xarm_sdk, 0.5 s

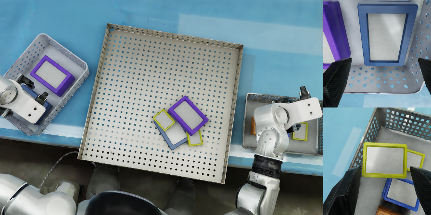R 376 -333 78, 36 -55 -75, -88 -48 -7, 57. L 227 372 81, 5 13 -99, -93 38 0, 78. Camera 135 -35 966, 19 5 -98, 25 -97 0
right.set_servo_cartesian([375.7, -333.0, 77.9, -174.8, -40.8, -64.9])
right.set_gripper_position(575)
left.set_servo_cartesian([227.3, 372.4, 81.5, -179.9, 8.2, -112.2])
left.set_gripper_position(781)

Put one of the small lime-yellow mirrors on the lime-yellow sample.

right.set_servo_cartesian([358.5, -358.6, 66.6, -173.8, -35.6, -76.0])
right.set_gripper_position(380)
left.set_servo_cartesian([227.2, 372.5, 81.5, -180.0, 8.2, -112.1])
